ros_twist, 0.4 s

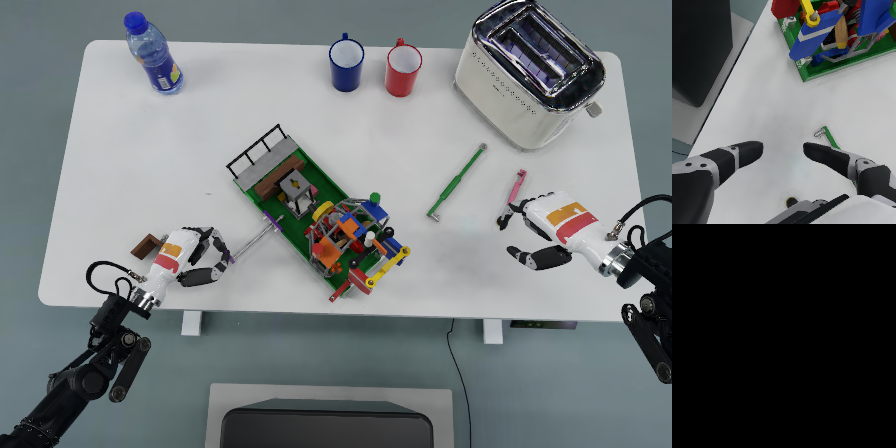R 412 -273 225, -2 54 -84, 90 38 22, 28, tips -8 106 204, -9 158 208, -16 119 145, -37 123 145, -55 128 144. L 404 201 77, 14 -87 -48, 98 4 20, 5, tips -17 131 182, -10 165 180, 1 134 131, 21 141 129, 39 150 128. Camera 182 -12 1023, 29 1 -96, 4 -100 0

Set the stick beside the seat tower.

right_twist: {linear: {x: 0.000, y: 0.000, z: 0.000}, angular: {x: 0.00, y: 0.00, z: 0.00}}
right_gripper: {position: 0.032}
right_thumb: {thumb_x: 0.000, thumb_y: 0.000, thumb_z: 0.000}
right_index: {index_x: 0.000, index_y: 0.000, index_z: 0.000}
right_middle: {middle_x: 0.000, middle_y: 0.000, middle_z: 0.000}
right_ring: {ring_x: 0.000, ring_y: 0.000, ring_z: 0.000}
right_little: {little_x: 0.000, little_y: 0.000, little_z: 0.000}
left_twist: {linear: {x: 0.014, y: -0.013, z: 0.002}, angular: {x: 0.00, y: 0.00, z: 0.00}}
left_gripper: {position: 0.000}
left_thumb: {thumb_x: 0.000, thumb_y: 0.000, thumb_z: 0.000}
left_index: {index_x: 0.000, index_y: 0.000, index_z: 0.000}
left_middle: {middle_x: 0.000, middle_y: 0.000, middle_z: 0.000}
left_ring: {ring_x: 0.000, ring_y: 0.000, ring_z: 0.000}
left_little: {little_x: 0.000, little_y: 0.000, little_z: 0.000}
